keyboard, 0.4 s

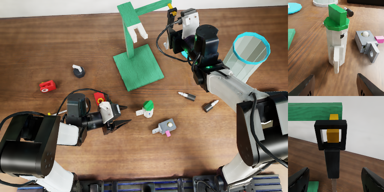R 101 671 517, -37 27 89, 92 0 39, 60. L -75 825 250, 90 34 29, 31 -1 -95, 49. Camera 890, -1 93 36, 100 1 0

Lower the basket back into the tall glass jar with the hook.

R> a6 w13 i1
